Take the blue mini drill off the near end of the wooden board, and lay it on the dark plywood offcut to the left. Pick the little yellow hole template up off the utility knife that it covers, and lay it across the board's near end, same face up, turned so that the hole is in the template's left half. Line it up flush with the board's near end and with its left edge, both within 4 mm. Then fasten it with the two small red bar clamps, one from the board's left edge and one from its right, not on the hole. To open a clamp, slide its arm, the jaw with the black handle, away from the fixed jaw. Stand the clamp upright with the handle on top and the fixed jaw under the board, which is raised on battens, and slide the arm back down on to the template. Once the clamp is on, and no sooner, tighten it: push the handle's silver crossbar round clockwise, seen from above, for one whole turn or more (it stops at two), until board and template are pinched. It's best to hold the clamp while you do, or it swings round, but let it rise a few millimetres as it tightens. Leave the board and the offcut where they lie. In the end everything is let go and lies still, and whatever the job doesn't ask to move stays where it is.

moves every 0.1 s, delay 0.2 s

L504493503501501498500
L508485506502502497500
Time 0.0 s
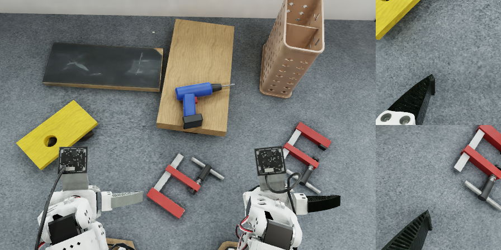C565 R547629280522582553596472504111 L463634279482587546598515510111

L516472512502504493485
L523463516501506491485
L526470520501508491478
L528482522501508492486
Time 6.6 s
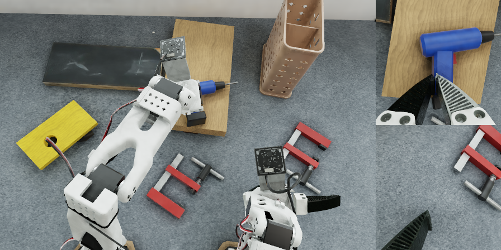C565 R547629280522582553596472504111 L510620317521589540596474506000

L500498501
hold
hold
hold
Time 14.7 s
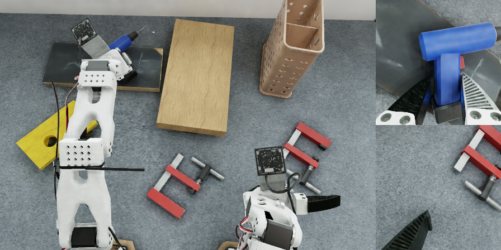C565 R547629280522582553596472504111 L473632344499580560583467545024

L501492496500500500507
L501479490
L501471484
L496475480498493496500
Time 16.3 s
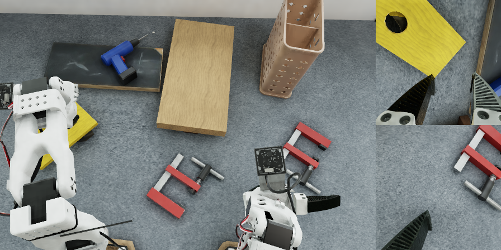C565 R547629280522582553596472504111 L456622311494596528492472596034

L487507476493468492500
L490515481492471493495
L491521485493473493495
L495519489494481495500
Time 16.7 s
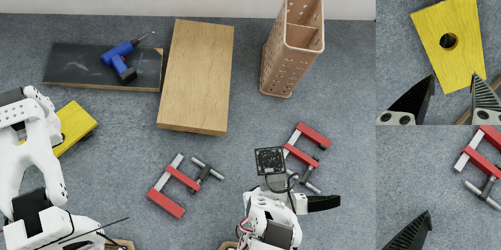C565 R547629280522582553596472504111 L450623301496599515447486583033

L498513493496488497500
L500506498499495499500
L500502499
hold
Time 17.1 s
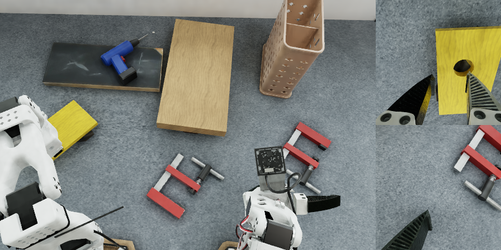C565 R547629280522582553596472504111 L448629297499600507428494569030

hold
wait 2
L503504501
L505507504499502500500
L504510502
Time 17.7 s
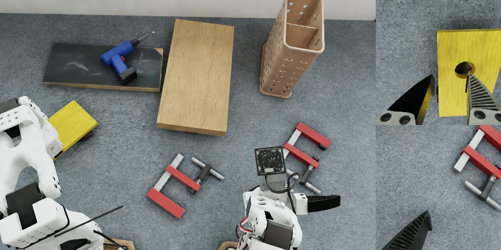C565 R547629280522582553596472504111 L448629297499600507427495568030

L502511501
L502511501500500500500
L502512500
L501506501
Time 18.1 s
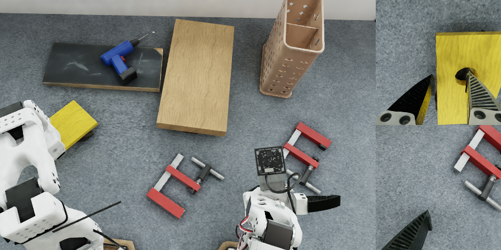C565 R547629280522582553596472504111 L448633297500600507426495568030

L500501501
L500500501500500500471
L501501500499500499471
L501501500499500499481
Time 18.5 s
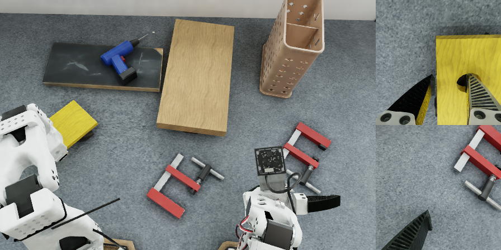C565 R547629280522582553596472504111 L448635297500600507426495567029

L501501499499500499481
L501501499499500500481
L502496500
L501490501501501500490
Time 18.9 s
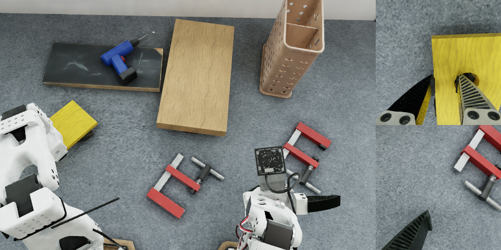C565 R547629280522582553596472504111 L448635298500600506426495567020

L501483502
L501476503502501501490
L500471504504502502490
L500472503503502502490
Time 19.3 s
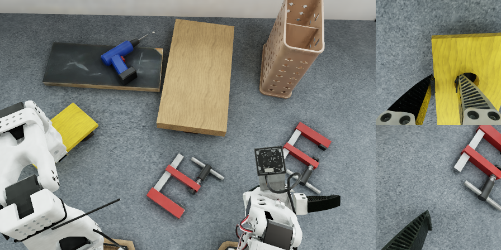C565 R547629280522582553596472504111 L449633296502600502426500567020

L500482503503501502490
L500491504503501502490
L500495503503501501490
L500495503503501501490
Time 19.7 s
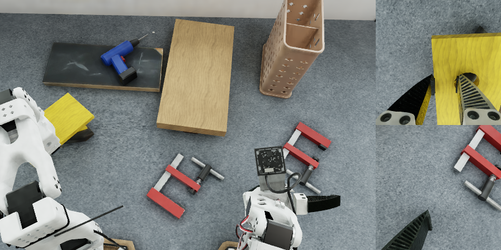C565 R547629280522582553596472504111 L449626296502600503426499567020

L500496502
L500496502
L500497502
L500498501
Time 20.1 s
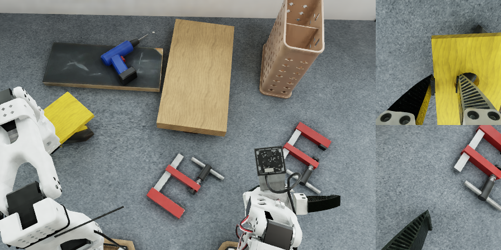C565 R547629280522582553596472504111 L448625297501600504426498568020

hold
hold
hold
hold
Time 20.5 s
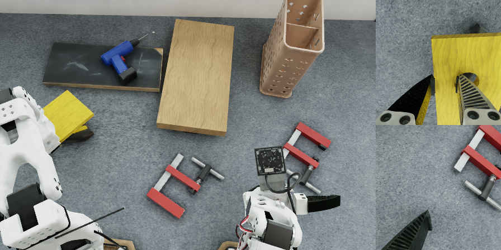C565 R547629280522582553596472504111 L449624297500600505427497568020

L506501501500503500490
L510502501499505500490
L520500504499511500490
L528499506500515500490
L533498508501519500490
L533498508500519500490
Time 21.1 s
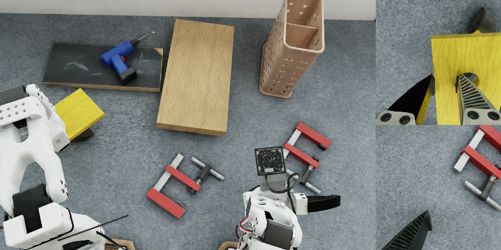C565 R547629280522582553596472504111 L454624299501600506435496576020

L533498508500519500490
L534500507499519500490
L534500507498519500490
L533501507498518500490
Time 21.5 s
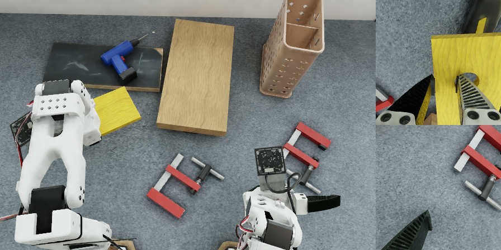C565 R547629280522582553596472504111 L468623302502600506457495590020

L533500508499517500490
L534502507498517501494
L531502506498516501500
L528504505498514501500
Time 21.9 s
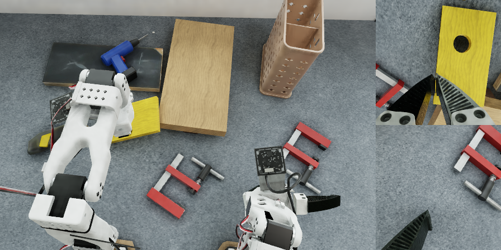C565 R547629280522582553596472504111 L482622306503600507481494598000

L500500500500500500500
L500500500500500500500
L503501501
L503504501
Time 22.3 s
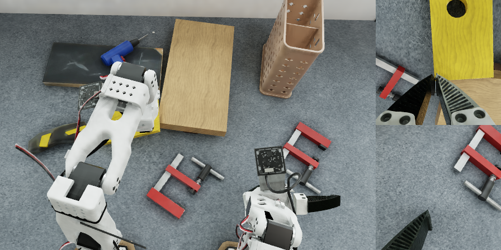C565 R547629280522582553596472504111 L489621307504600507494494600000

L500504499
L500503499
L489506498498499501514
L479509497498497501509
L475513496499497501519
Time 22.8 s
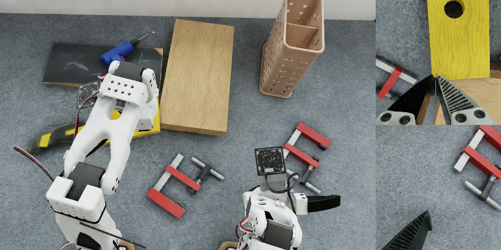C565 R547629280522582553596472504111 L489621308504600507495493600001

L478513496499498501512
L481513495498499501508
L484509497
L488507498
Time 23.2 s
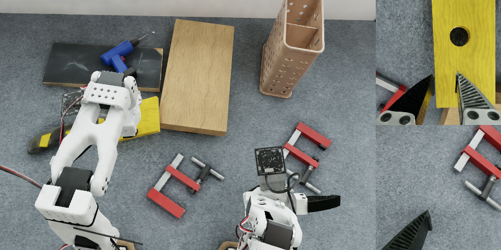C565 R547629280522582553596472504111 L482626306503600506493495600020

L491506498499499500508
L492506498499499500508
L493506498499499500505
L493507498
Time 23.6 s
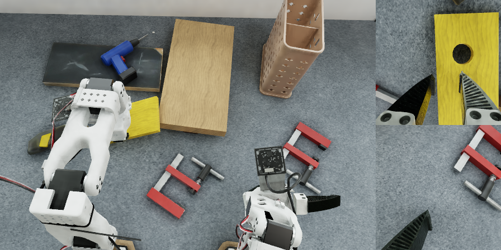C565 R547629280522582553596472504111 L478628306503600505493495600023

L493507498
L493507497498499500500
L494505498
L496502499
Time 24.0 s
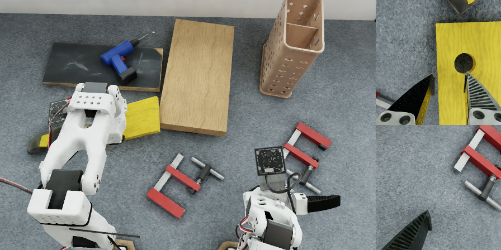C565 R547629280522582553596472504111 L476630305503600505493495600028

L498502499
L498502499
L498502499
L498502499
L498502499
hold
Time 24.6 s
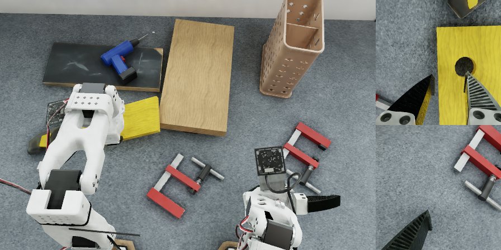C565 R547629280522582553596472504111 L475631305502600505492496600028

hold
hold
hold
L500504500
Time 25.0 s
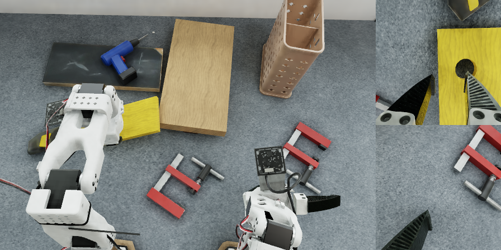C565 R547629280522582553596472504111 L475631305502600504492496600028

L499507499498500500500
L499509499
L499510500
L500511500
L500511499
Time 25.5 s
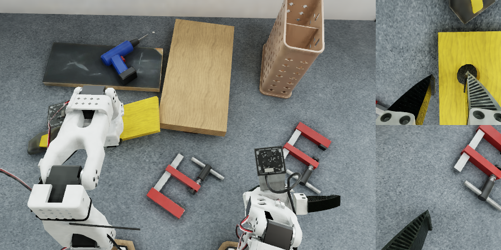C565 R547629280522582553596472504111 L475634305502600503492498600028

L500505501
L500500502
L500499502501500500472
L500499501500500500472
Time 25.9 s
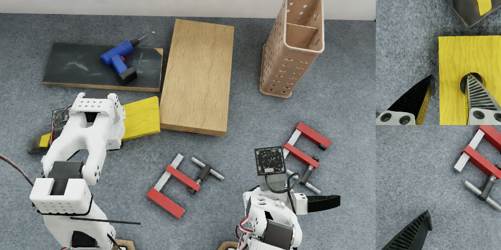C565 R547629280522582553596472504111 L475637305502600502492498600028

L500499500500500500480
L500500500500500500481
L500500500500500500481
L500496501
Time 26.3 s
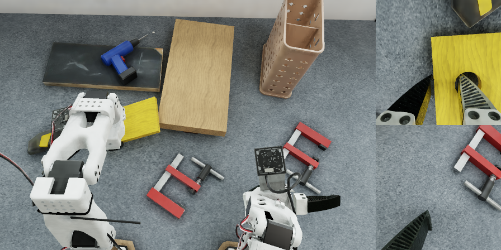C565 R547629280522582553596472504111 L475637305502600502492499600021

L500493502501500500490
L499491504
L499490505500501500490
L498492513501505500490
L498496520502509500490
